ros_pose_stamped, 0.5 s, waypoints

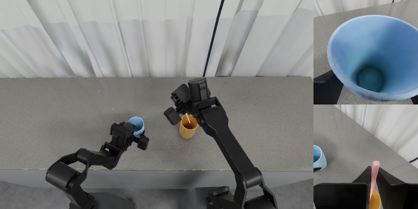R 378 -132 302, 65 30 -69, 57 -80 19, 4. L 347 66 90, 73 -39 -56, -47 -89 1, 70. Camera -22 -39 999, 48 0 -88, -4 -100 -2
right_pose: {position: {x: 0.3776, y: -0.1318, z: 0.3023}, orientation: {x: -0.864, y: -0.316, z: -0.390, w: 0.031}}
right_gripper: {position: 0.0044}
left_pose: {position: {x: 0.3470, y: 0.0661, z: 0.0904}, orientation: {x: 0.858, y: -0.210, z: 0.455, w: 0.116}}
left_gripper: {position: 0.0697}

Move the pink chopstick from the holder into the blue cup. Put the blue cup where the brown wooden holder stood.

right_pose: {position: {x: 0.3784, y: -0.1324, z: 0.3149}, orientation: {x: -0.864, y: -0.313, z: -0.392, w: 0.036}}
right_gripper: {position: 0.0000}
left_pose: {position: {x: 0.3465, y: 0.0552, z: 0.0906}, orientation: {x: 0.854, y: -0.219, z: 0.456, w: 0.120}}
left_gripper: {position: 0.0635}
